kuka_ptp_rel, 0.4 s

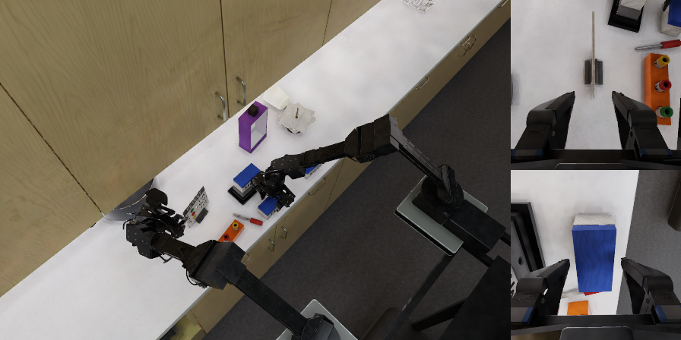R joints 36 48 -9 3 50 121, 398 12 44, -3 3 -100, -100 -5 3, 63. L joints 14 53 -27 -47 75 107, 549 287 129, 10 -70 -71, -97 -24 9, 45. Camera 29 487 1264, 35 -37 -86, -71 -70 1

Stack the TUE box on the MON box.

R: PTP_REL {A1 -5.19, A2 -0.21, A3 7.63, A4 21.99, A5 -10.86, A6 -23.64}
R: GRIP(64.7)
L: GRIP(45.7)
